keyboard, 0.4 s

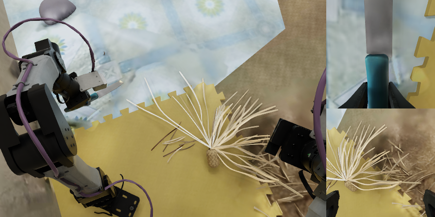R 275 502 104, 20 89 42, 91 -1 -41, 90. L -250 756 295, 17 99 3, 50 -6 -86, 21. Camera 805, 0 94 33, 100 0 0

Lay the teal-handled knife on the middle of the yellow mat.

L> x21
